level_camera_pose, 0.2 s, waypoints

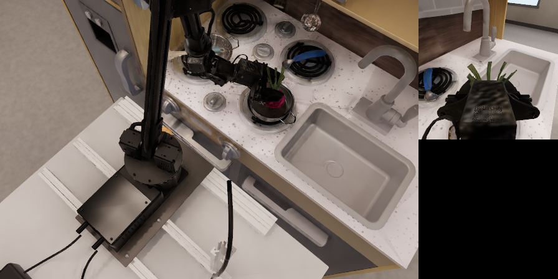R 140 589 391, 94 31 -13, -12 -5 -99, 36. Camera 660, 0 91 42, 100 0 0
R535647348594531487488495401036

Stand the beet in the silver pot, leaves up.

R535651348594531488489495401000
